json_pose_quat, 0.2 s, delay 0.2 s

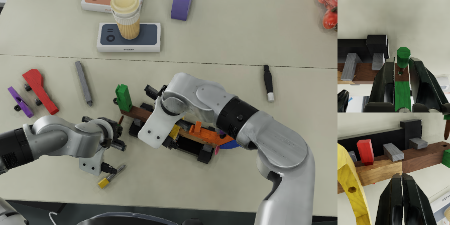R 320 44 83, 11 32 -94, 31 89 33, 0. L 281 142 52, 47 -11 -87, 23 97 1, 13. Camera 62 -18 683, 41 6 -91, 14 -99 0
{"right": {"position": [0.320, 0.044, 0.083], "rotation": [0.026, 0.163, 0.972, 0.167], "gripper": 0.000}, "left": {"position": [0.281, 0.142, 0.052], "rotation": [0.249, 0.115, 0.961, -0.026], "gripper": 0.013}}

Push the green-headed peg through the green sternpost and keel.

{"right": {"position": [0.322, 0.043, 0.073], "rotation": [0.029, 0.165, 0.972, 0.166]}, "left": {"gripper": 0.000}}
